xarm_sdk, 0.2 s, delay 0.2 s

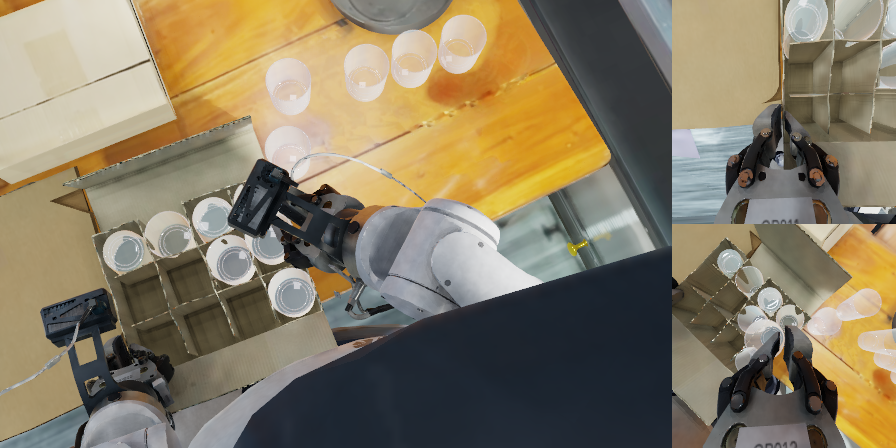R 300 96 127, 36 61 -70, 86 -51 -1, 4. L 171 271 72, 51 15 -85, 28 -96 0, 2. Camera 114 49 1115, 17 -1 -98, -8 -100 0
right.set_servo_cartesian([300.1, 96.1, 127.1, -179.5, -45.2, 58.8])
right.set_gripper_position(28)
left.set_servo_cartesian([170.6, 271.0, 71.9, 180.0, -32.0, 16.0])
left.set_gripper_position(11)

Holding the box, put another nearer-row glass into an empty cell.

right.set_servo_cartesian([298.4, 94.5, 98.0, -179.5, -44.7, 58.9])
right.set_gripper_position(0)
left.set_servo_cartesian([170.5, 270.8, 71.8, 179.9, -32.0, 16.1])
left.set_gripper_position(0)
